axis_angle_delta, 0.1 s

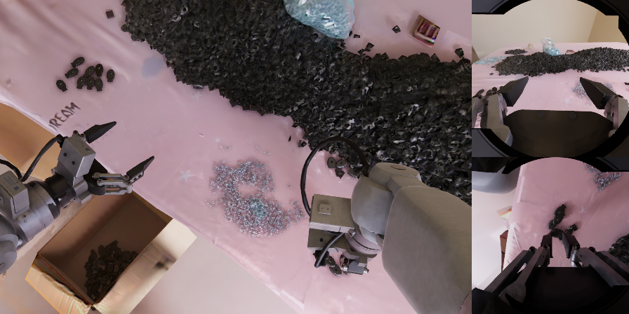R 480 -193 45, 0 -1 -100, 91 42 0, 21. L 420 216 152, 96 -15 -25, -15 -99 1, 98. Camera 189 -161 953, 35 24 -91, 57 -82 0

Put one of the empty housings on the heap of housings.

right position: -0.1 0.2 1.5; rotation: 0.74 -0.26 -0.62 0.3; gripper: 0.0
